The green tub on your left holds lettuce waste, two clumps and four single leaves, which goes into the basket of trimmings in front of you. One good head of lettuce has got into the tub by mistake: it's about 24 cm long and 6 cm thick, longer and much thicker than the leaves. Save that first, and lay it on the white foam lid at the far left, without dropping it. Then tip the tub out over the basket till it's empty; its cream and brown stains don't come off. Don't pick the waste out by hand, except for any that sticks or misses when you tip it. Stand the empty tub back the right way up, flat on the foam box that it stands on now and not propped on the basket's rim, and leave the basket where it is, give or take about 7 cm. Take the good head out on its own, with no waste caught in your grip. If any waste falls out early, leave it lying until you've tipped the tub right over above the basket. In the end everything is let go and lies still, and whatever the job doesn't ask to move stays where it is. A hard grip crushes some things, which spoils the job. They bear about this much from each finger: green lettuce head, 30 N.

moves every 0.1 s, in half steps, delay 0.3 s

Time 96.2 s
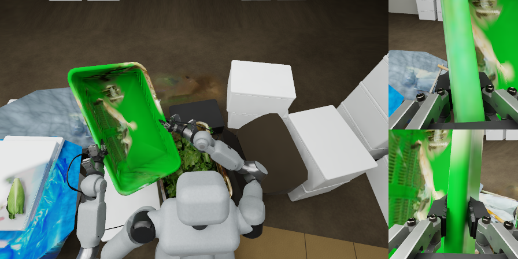C558 R450756423425528560566526571023e585782356 L372760391477534591596491528016e397773240

R422568419496502500490 L418570453498504498490e507446456
R430576422494502497490 L430580457494504497490e496438465
R437588425490502497490e455520489 L436590457490504497490
R451596431488502497490e465518486 L452596463488506495490
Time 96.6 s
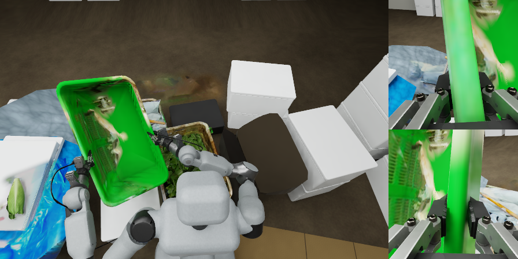C558 R433771408427530562569527567023e574786355 L354775379481536591597490524016e401765227

R461598434486502495490 L461600466488506495490
R474604439483502494490 L475604467485506494490
R482606440479502494490 L485606468481506492490
R494604445475504493490 L497606470477506492490
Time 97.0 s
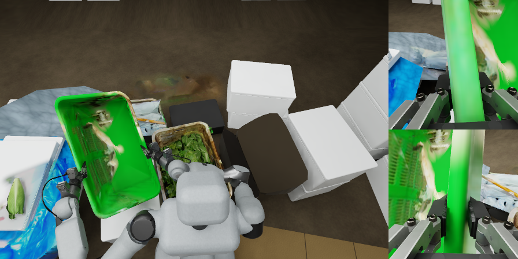C558 R426789397430536562572530563023e567791352 L345794371486544589597489521016e400758225

R501604448473504493490 L503606468477504492490
R509604451471502491490e503522474 L515606469473504491490
R515600453469502491490e506516477 L521606468471504489490e467466523
R522598458469500491490 L529602471471504489490e461462528
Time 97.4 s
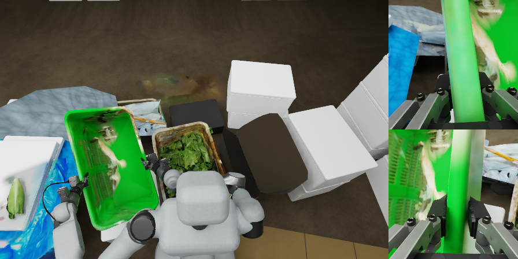C558 R425812387435551557576536555023e565798345 L345817364492559580597487520016e396754227

R526598459467500492490 L536602468469502489490
R532598461465500492490 L540602468467502489490
R534594465465500490490 L541598470467502489490
R529580473469500493490 L536582480471502491490e452464559
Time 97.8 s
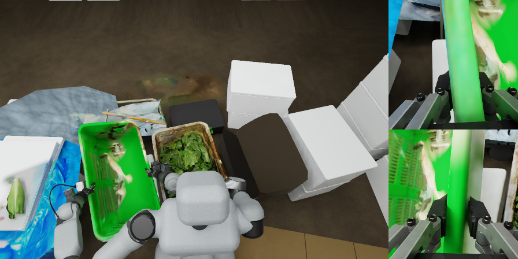C558 R431833379440567544579541545023e566801340 L350840355498577564596484522016e390749232

R522568480473502493490 L532570485475502491490e451458567
R514548485476500496490 L521550488479502494490
R505532488478500496490e498486520 L515538488481500494490
R498518496484500496490e495482530 L508524497486500495490e470468555
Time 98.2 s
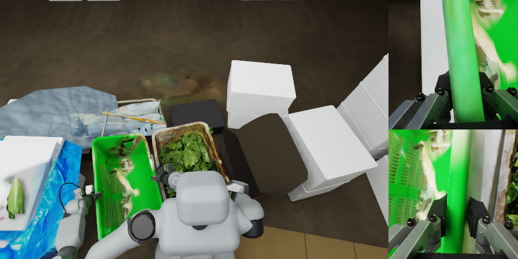C558 R438853372446580525583545533023e569803337 L358860349505590543595483525016e382743242

R498516500490498497490 L508516505490500495490e470460559
R496508496 L504510500494502497490
R497504494 L504504500
R499504494 L506500503
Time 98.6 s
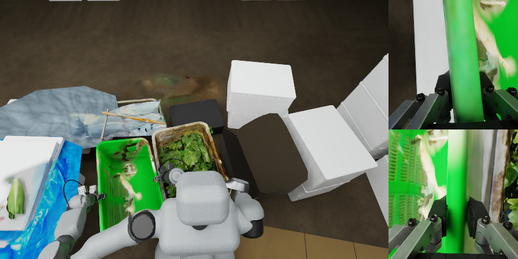C558 R439857372448584518584546529022e569802339 L359865347507593535595483527016e377739250

R499504494 L508500503
R498504496 L508498503
R498504496 L508498503
R498504496 L508500503
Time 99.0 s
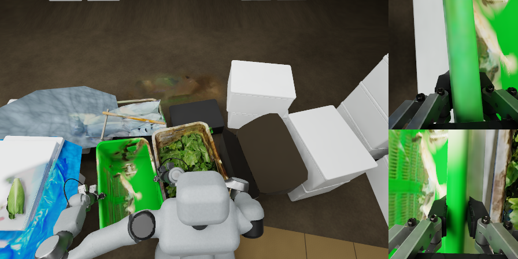C558 R439857372448584517584546529022e569801340 L358865347507594534595483527016e376737253

R500504496 L506500503
R500504496498500500540 L506500503500500498540
R500504496498500500540 L508498503500500498540
R502504498500500498540 L504500500500500500540
R506506501500502498533e506486519 L494502495498498502538e492480517
R504504500500502498520e506484521 L494502495498498500525e492476519
R505502507502500498511 L497504494498502502515
R522466498 L492462481508498503500
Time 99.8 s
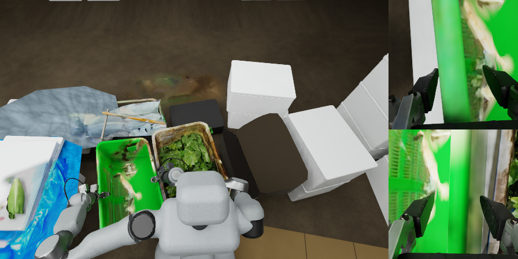C558 R438857370448584516584547528068e569801340 L360865348508593535595482527065e376736253

R541430490 L491420471516496504500
R543404488 L492398465520494504500e553468395
R540400484 L495392471520496504500e551452415
R542404484 L495394467517498506500
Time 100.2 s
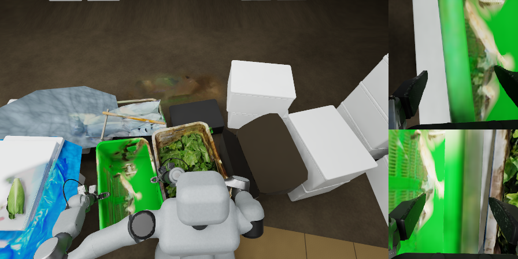C558 R443852370449585516585545528079e572799342 L358858344506592538595483527079e380734246

R542404484 L493396467519498506500
R523438490e525470527 L500436484512500503500
R504474496e514478522 L500476498
L505494507
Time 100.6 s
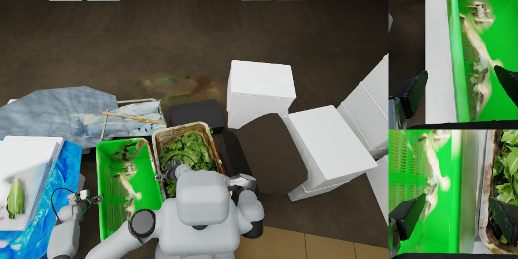C558 R452834367449585516584546528079e579796344 L357838337502586551595482527079e390730229

R501502494 L502496504
R500502496 L502498504
R500502496 L502498504
hold
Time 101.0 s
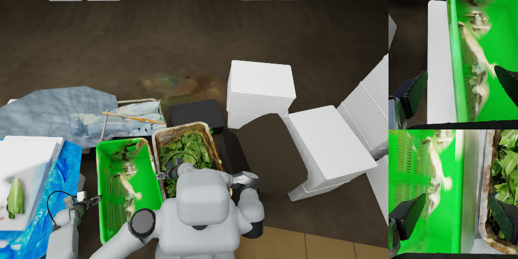C558 R453831367448584517584546528079e581794346 L356835336501585552595482527079e394728224

hold
hold
hold
hold
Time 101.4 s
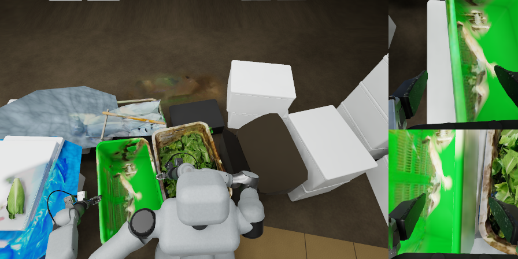C558 R453831367448584517584546528079e581793347 L357835336502585552595482526079e393727225

hold
hold
hold
hold
